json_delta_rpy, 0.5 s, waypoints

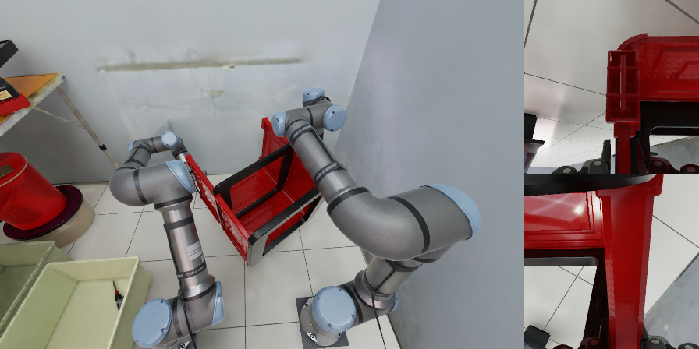R 504 -310 415, -18 -13 -98, 55 -83 1, 26. L 575 225 206, -66 -44 -61, 55 -83 1, 26. Camera -129 -55 1062, 68 -3 -73, -6 -100 -1

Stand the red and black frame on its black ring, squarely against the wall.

{"right": {"position": {"x": -13.6, "y": -14.6, "z": 6.7}, "rotation": {"roll": 2.7, "pitch": -3.9, "yaw": -1.7}, "grip": 0.00}, "left": {"position": {"x": 14.0, "y": -6.5, "z": 34.5}, "rotation": {"roll": 2.7, "pitch": -3.2, "yaw": -1.7}, "grip": 0.00}}
